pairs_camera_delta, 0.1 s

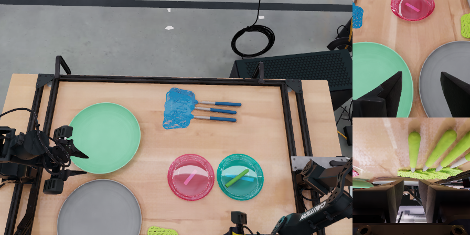R 122 376 898, -84 19 51, -2 93 -38, 21. L -261 132 846, 69 29 66, -3 93 -37, 39. Camera 1021, 1 -37 -93

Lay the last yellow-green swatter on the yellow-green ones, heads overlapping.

R: position x=+11 y=-52 z=-19 rotation rx=+0.0 ry=+1.9 rz=-0.8 grip=+9 | L: position x=-1 y=-2 z=-4 rotation rx=-0.1 ry=-0.3 rz=+0.1 grip=+1
